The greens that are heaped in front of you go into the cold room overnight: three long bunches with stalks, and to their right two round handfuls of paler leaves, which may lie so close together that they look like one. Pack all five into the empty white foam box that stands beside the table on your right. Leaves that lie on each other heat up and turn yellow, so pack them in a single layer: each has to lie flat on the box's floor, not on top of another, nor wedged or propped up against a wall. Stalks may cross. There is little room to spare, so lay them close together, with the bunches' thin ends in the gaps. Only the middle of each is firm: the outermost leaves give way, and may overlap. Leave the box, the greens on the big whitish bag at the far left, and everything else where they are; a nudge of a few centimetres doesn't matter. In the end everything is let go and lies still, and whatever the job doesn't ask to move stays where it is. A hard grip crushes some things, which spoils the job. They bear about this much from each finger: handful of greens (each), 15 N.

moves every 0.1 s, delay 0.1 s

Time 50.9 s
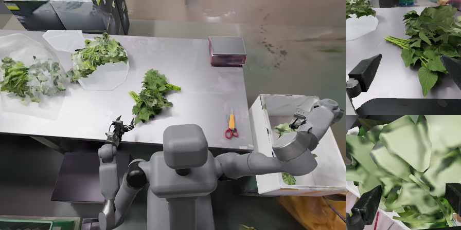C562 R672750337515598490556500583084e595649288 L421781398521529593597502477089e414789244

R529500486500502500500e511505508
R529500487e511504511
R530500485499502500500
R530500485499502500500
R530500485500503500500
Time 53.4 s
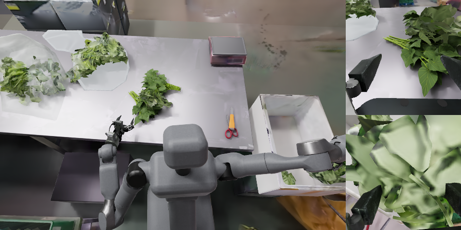C562 R724778310514598489563500578084e630675294 L421781398521529593597502477089e414789244

R498529499e509512494
R499529498e509513494
R498529502
R499528500
R499528499
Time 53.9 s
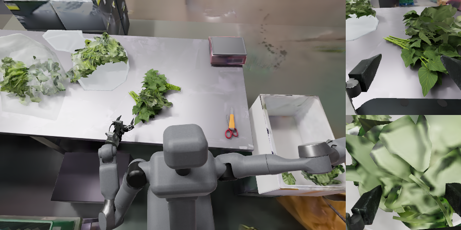C562 R724790310514598489563500578084e634680294 L421781398521529593597502477089e414789244

R499529498
R498529498
R498529498
R499528499
R499528498
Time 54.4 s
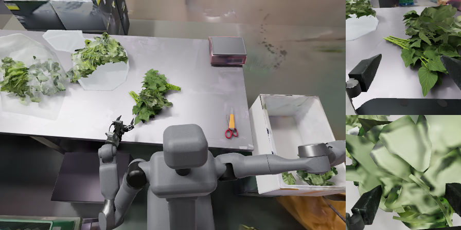C562 R724805309514598489563500578084e638687295 L421781398521529593597502477089e414789244

R500528498
R501528498
R501528498
R501528498
R500527498
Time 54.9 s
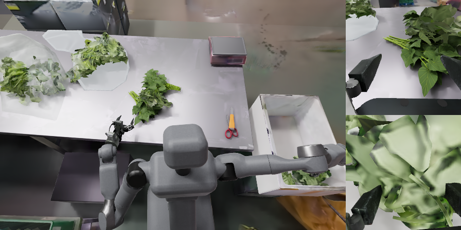C562 R725817309514598489563500578084e641693296 L421781398521529593597502477089e414789244

R500526498
R500517498
R501515498
R502515498
R500515498
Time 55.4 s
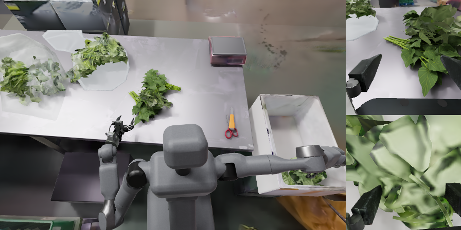C562 R726827308514598489563500578084e643699298 L421781398521529593597502477089e414789244

R500512498
R502509498
R501508498
R501507498
R500505499
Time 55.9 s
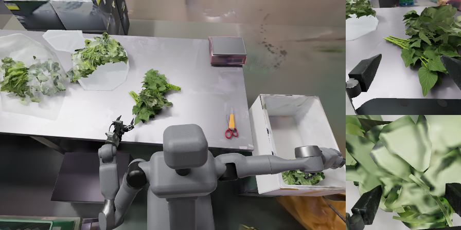C562 R726832308513598489563500578084e645703298 L421781398521529593597502477089e414789244

R500505499
R501506499
R500507498
R500506498
R500503499
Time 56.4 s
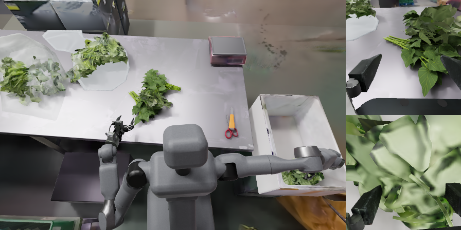C562 R726834307514598489563500578084e645705299 L421781398521529593597502477089e414789244

hold
hold
hold
hold
R499501500500500500514
hold
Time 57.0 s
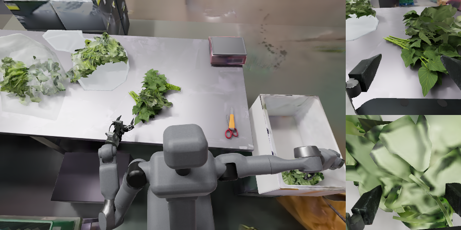C562 R727835307514598489563500578084e645705299 L421781398521529593597502477089e414789244

hold
hold
hold
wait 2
R500487500
R500474500
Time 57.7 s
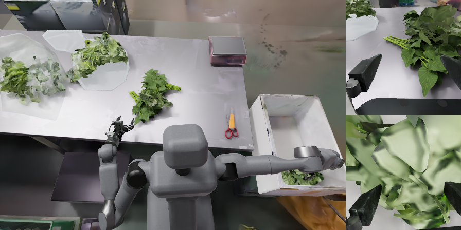C562 R726834307513598489563500578087e645704299 L421781398521529593597502477089e414789244

R501459502
R499454504
R498449506
R496447507
R496445508
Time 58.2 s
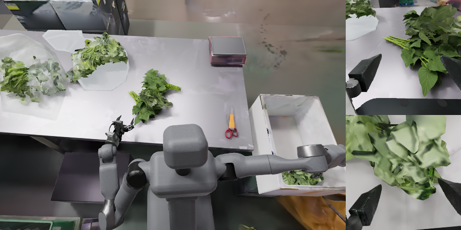C562 R726813307513598488563501577087e640692296 L421781398521529593597502477089e414789244

R496445508
R496445507502500502500
R496446507503500503500
R500445507504500503500
R500444507505500504500
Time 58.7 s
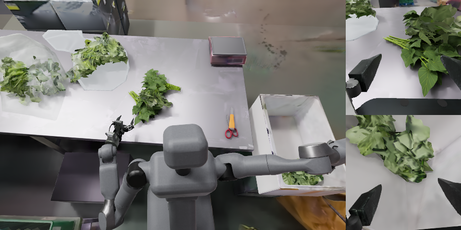C562 R722783309508599490563502577087e634680292 L421781398521529593597502477089e414789244

R501444506506500504500
R502444506506500504500
R503466505504500502500
R505489504
R500502502
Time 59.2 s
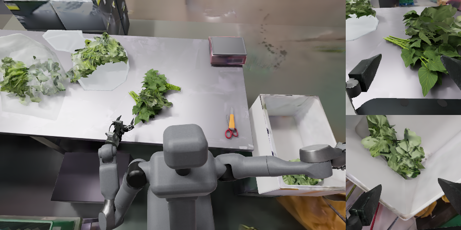C562 R722763310503600497563501577087e633679290 L421781398521529593597502477089e414789244

R499501502
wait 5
L499501501e498499500
L496502502500500502500e494497501
L492505505499500505500e488493502
L487508508498501508500e481490504
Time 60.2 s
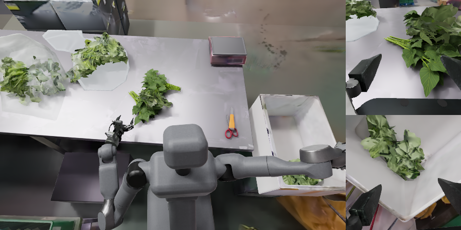C562 R722763311503600497563501577087e633680290 L419782399520530593597505477089e411787244

L483510510498501510500e476486506
L479511513499501512500e472482507
L477512515498502514500e468477509
L474513518498503516500e464473513
L472511521498503519500e462469516
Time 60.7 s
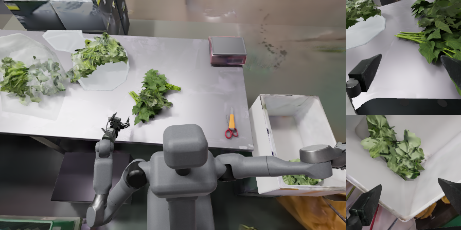C562 R722763311503600497563501577087e633680290 L410785406516535592593525474089e398779249

L471511523498504521500e461464519
L472507526499506522500e461460523
L472506528499507524500e463456528
L473503530499508525500e465452533
L477500533499510526500e468449538
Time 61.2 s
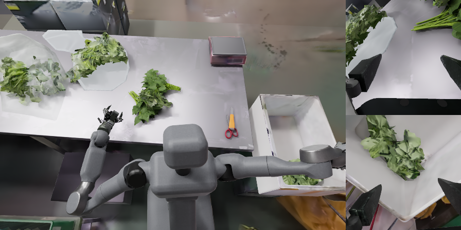C562 R722763311503600497563501577087e633680290 L397787420510539591572560466089e379759262

L480498536499511527500e472447542
L485496538500513528500e478445547
L490494540500515529500e484443550
L495493541499516529500e491443554
L503490542499518529500e498445557
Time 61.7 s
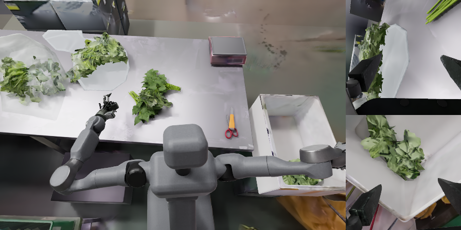C562 R722763311503600497563501577087e633680290 L393783443513543590517588456089e369728289

L508489542499519529500e506445557
L513489541499520528500e513447559
L519491540498521528500e520450559
L523494537497522528500e527454559
L528494536496522527500e534458557
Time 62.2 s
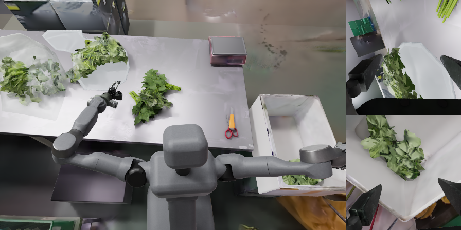C562 R722763311503600497563501577087e633680290 L404777463523552582455581462089e378702318

L530496533496521526500e539463554
L533496531496521525500e543467551
L534497527495520525500e547472548
L535497525495519524500e549476543
L537497522495518523500e550481539
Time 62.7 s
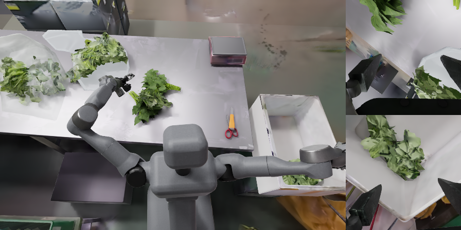C562 R722763311503600497563501577087e633680290 L424775477525569568413547485089e400685343

L535498520495517521500e550485534
L535497517495516520500e549489530
L532497515496513519500e547492525
L532497513497512516500e544494521
L529498510497511515500e540497517
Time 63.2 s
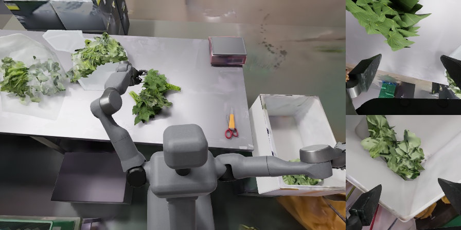C562 R722763311503600497563501577087e633680290 L442774484517580558402517507089e423679356

L525498508497509514500e535499514
L523497507498507511500e530500510
L518498506499506508500e524500508
L511499503499504506500e517501505
L505500502499502504500e510501503
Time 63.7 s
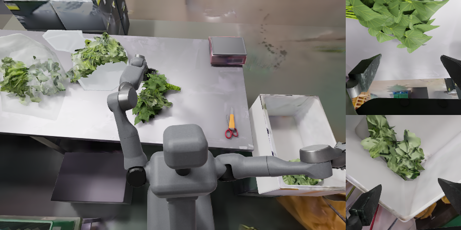C562 R722763311503600497563501577087e633680290 L455773487509584553402497521089e439678361

Le504501501
hold
hold
hold
hold
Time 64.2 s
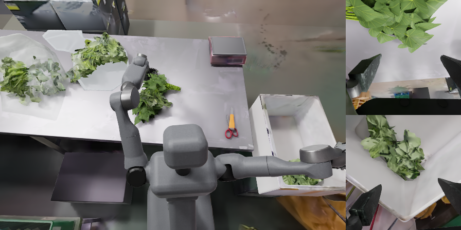C562 R722763311503600497563501577087e633680290 L455773487508585553403495522089e441679363

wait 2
L498511502
L496523504500499499500
L494533505
L492535506e485523511
L493523505e484517506
